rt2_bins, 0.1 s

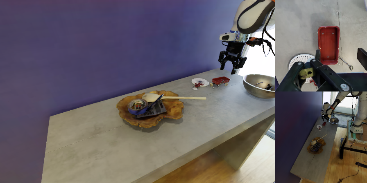R 520 -53 101, -2 1 -100, -98 18 2, 70. Camera 146 739 442, 74 -39 -54, -49 -87 -4

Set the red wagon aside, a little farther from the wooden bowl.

0 128 128 128 128 128 128 52
